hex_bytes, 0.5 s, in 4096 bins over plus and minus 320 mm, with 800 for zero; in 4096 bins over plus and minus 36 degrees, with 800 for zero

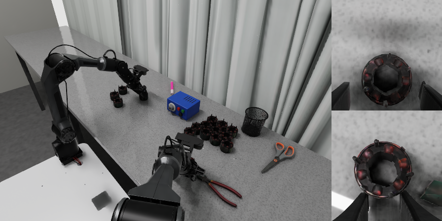R 72 599 457, 20 87 44, 91 0 -41, 28. L -130 579 933, 34 87 35, 71 0 -70, 62. Camera 626, 0 60 80, 100 -1 0

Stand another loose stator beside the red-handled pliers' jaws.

90D7FC87F7EC80A810B897FE80187D8057F47EEB41
